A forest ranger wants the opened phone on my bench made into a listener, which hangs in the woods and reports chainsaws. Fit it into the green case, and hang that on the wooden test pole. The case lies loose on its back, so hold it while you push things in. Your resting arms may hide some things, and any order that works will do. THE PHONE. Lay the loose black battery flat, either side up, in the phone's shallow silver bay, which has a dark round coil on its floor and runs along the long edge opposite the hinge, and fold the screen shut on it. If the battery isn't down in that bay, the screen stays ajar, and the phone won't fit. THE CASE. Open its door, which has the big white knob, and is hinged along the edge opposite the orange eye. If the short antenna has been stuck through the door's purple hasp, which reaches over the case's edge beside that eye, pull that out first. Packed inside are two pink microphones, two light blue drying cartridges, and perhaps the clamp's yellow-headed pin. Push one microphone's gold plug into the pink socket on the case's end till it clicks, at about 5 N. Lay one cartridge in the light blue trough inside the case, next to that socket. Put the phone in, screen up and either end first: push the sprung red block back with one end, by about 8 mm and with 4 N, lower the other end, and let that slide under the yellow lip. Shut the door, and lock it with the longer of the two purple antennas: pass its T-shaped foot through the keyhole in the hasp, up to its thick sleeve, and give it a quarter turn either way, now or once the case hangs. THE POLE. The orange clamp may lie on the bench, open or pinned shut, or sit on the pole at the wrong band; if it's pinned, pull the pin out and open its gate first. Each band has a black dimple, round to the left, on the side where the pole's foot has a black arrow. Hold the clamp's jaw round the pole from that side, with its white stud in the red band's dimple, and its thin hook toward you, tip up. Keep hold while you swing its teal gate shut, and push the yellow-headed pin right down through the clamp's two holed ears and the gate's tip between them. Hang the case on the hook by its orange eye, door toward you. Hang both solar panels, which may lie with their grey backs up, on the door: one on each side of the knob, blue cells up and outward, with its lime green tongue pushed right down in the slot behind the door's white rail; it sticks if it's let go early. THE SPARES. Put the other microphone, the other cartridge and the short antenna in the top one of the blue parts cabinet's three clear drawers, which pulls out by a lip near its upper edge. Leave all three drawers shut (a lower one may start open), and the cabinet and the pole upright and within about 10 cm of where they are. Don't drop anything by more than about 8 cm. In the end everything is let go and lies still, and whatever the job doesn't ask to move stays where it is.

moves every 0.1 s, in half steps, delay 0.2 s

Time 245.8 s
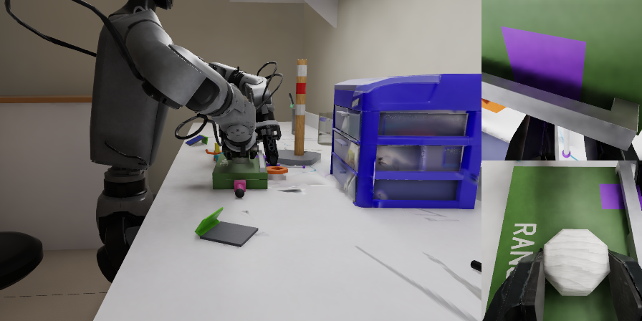C512 R500540447502556583600498499038e479495370 L521549459515588454501546589014e482492507

L503498500463500499490
R497502500 L501500501470500500490
L501500501479498500490
L501500501484498499490
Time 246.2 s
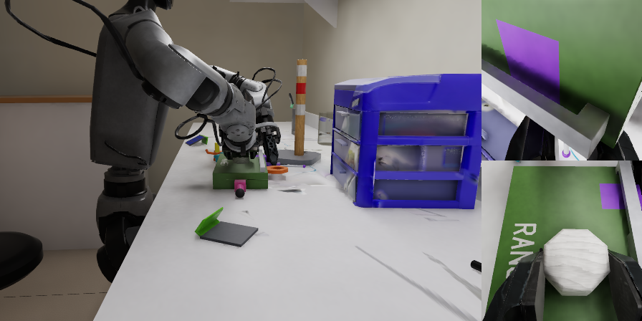C512 R500540447502556583600498499038e479495370 L521548459515576437501564577014e479494509

L501500501490498502490
L501502501493498502490
L500502503497498500514
L501502501499498499506
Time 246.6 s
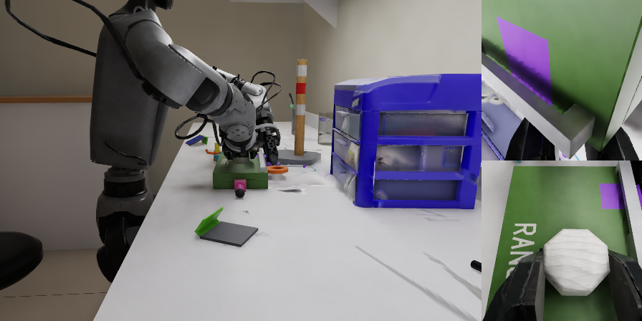C512 R500540447502556583600498499038e479495370 L521548458515570430501570571014e479495509

hold
L493508505
L495506503
L495506503
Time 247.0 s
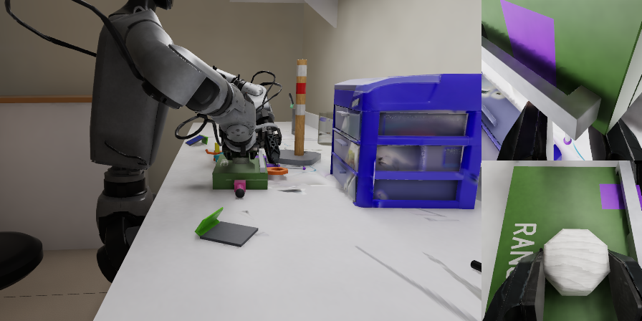C512 R500540446502556583600498499038e479495370 L522548459517569429501571570020e479495509

L494504500
L494504500
L496504502
L496502499
L497502500
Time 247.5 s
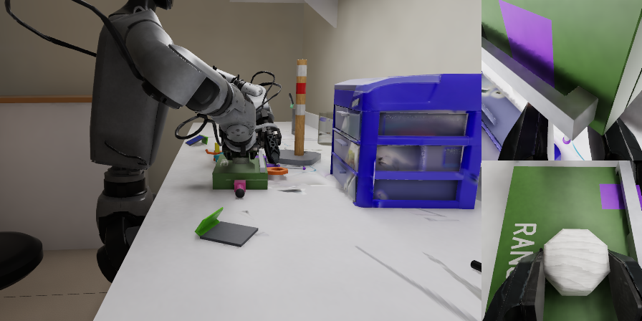C512 R500540446502556583600498499038e479495370 L522548459517569429501572570019e478495510

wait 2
L495492512
L493480523
L492470527
L496462526
L517438505507490493500
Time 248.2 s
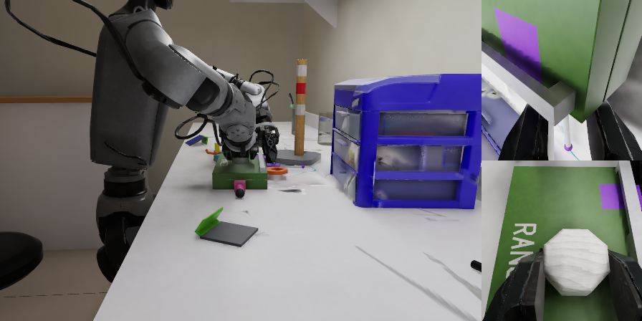C512 R499540446502556583600498499038e479495370 L520547462516570431499570571019e477494511

L533416481513478488500
L530430476508482488500
L530432476509478490500
L536428481516472488500
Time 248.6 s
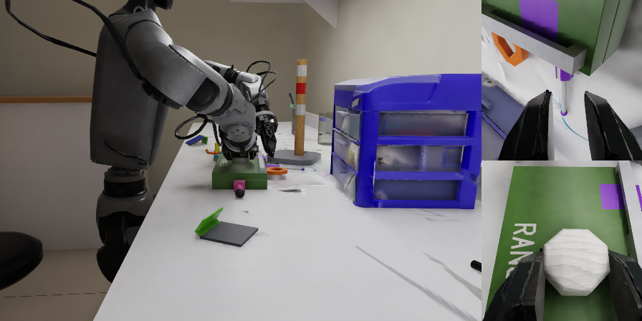C512 R499540446502556583600498499038e479495370 L521540465520576438495564577019e475489514

L541414481518464486506
L539416484516462488506
L536426492516458491500
L535430494515458489500
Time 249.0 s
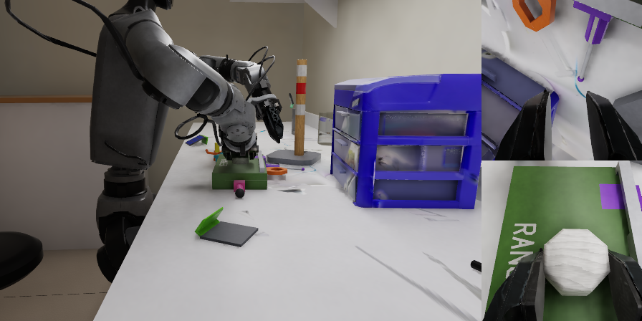C512 R499540446502556583600498499038e479495370 L525531463533582453485554583023e476486515

L531438498514456491500
L529440504511456491500
L523450513507454493500e519500482
L521456519504454493500e516500485
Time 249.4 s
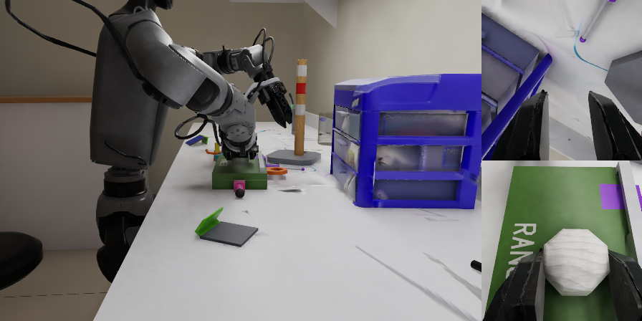C512 R499540446502556583600498499038e479495370 L529522463544586474465543583025e479483512

L520462526500454492500
L516470530498454493500
L509478532493454493500
L503484532488454495500
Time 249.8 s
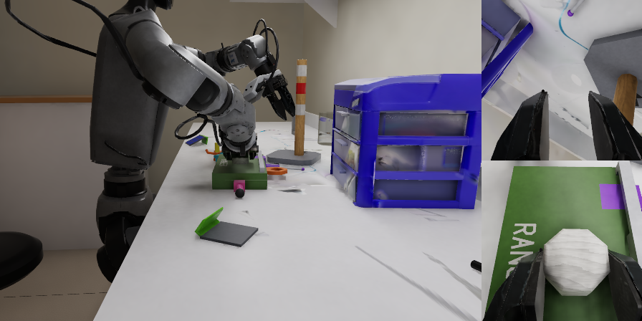C512 R499540446502556583600498499038e479495370 L530519467547588491443538573025e481483510

L496494537483456495500
L492498542480456495500e481494518
L488500540477458493500e474494523
L481508537476462497500
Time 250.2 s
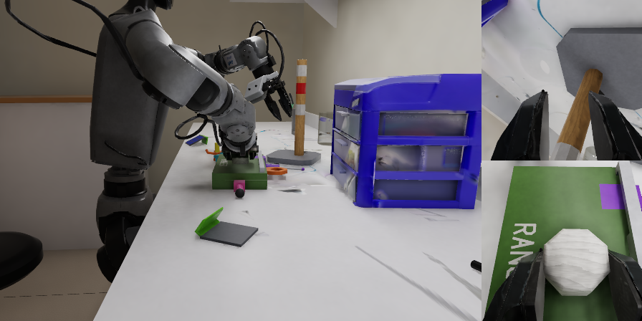C512 R499540446502556583600498499038e479495370 L528520475546589499423540550025e479485511

L478512534473464497500
L479508532471464496500
L479506530468464493500
L476506530468466493500
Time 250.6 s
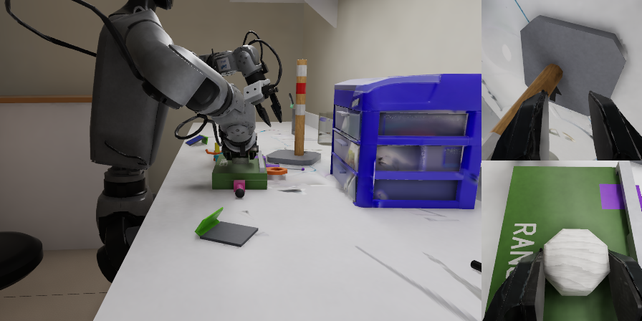C512 R499540446502556583600498499038e479495370 L521526483542591498412541525025e473486516

R500500500500500500517 L476504530468468490500
R500500500500500500517 L478500528468470490500
R501484496500500500514 L477498525467472489500
R501466493 L479496524465472488500
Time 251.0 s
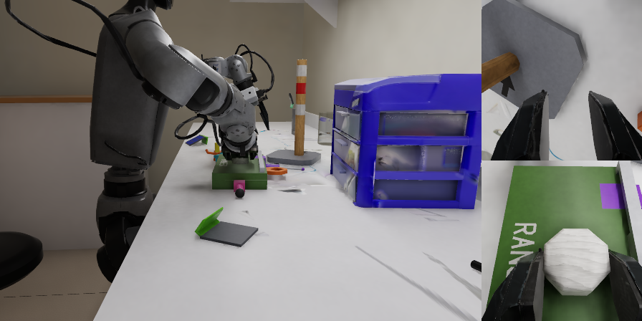C512 R499540446501556583600499499045e479495370 L513531488540591490408540501025e463489520

R502452491 L481492521464476486500
R502448494 L484488521465476485500
R493460526506494500500 L491482519469480483500
R482472556510486501500 L500478518473480482500
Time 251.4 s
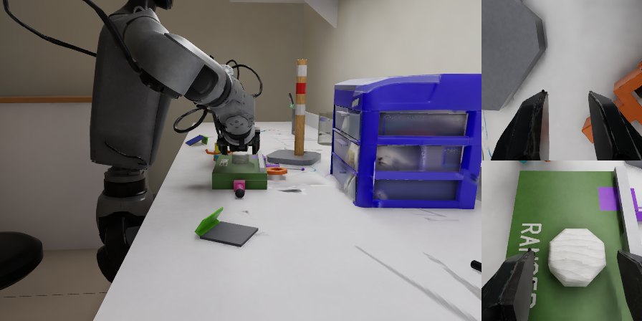C512 R499535444501557582600499499053e479492369 L502537493539589476409533474025e447491523

R476482575510484501500 L502478518478482483500
R474494571506484502500 L498484520479482484500
R473500572504486501500 L494488522479482487500
R476504569504488501500 L489492522481482488500e448512483
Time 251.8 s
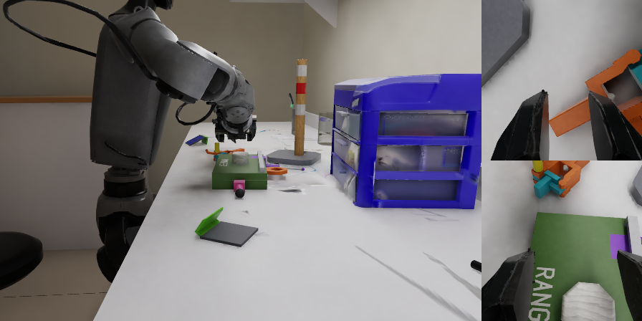C512 R495530454494552585600499508053e483494373 L498538495544583467414530459025e436491523

R478510569503488500475 L486494522482482490500e449510482
R481514569503490500475 L483496519481482491500
R483516570503490497485e515540567 L481496518480482493500
R483522570503492497500e508538569 L477500517480482495500
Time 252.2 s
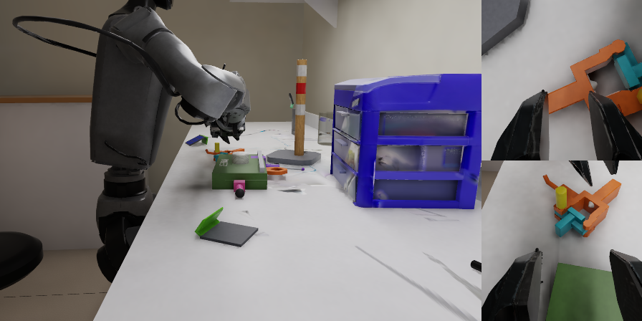C512 R489530468484548586598501518037e489501383 L494539497550577461420525446025e426494519

R486524570503492497500 L475500516481482497500
R488526562503492497500 L477502514483484495500
R493518544503494497500 L484500512489488498500
R498508523 L478502513486486498500
